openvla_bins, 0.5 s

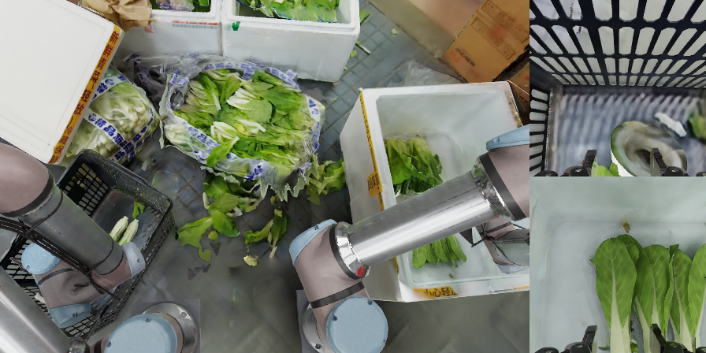R 616 157 1184, -3 49 87, -99 7 -8, 50. L -529 305 1097, -11 42 90, -88 -46 10, 51. Camera 1272, 5 -31 -95

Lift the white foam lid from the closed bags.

133 110 69 129 129 131 146 135 94 54 128 128 128 145
